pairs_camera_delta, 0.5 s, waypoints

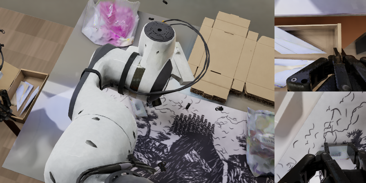R 33 20 1001, -4 45 89, 30 85 -42, 38. L -420 88 1062, 52 53 67, -32 85 -42, 5. Camera 960, 0 -44 -90

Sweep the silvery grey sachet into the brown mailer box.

R: position x=+1 y=+15 z=+32 rotation rx=+1.9 ry=+5.9 rz=-1.9 grip=-1 | L: position x=+0 y=+0 z=+0 grip=-5
